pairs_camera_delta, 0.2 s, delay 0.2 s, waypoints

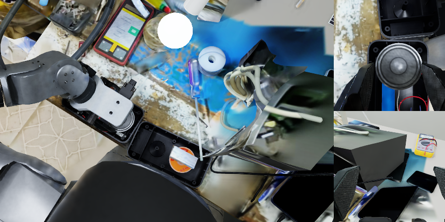R 287 167 513, 13 -90 41, 99 12 -5, 82. L -89 13 685, 44 41 80, -52 84 -15, 51. Camera 734, 0 -17 -99

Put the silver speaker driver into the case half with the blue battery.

R: position x=+0 y=+0 z=+0 | L: position x=+0 y=+4 z=+18 rotation rx=+0.3 ry=-0.6 rz=+0.0 grip=-11
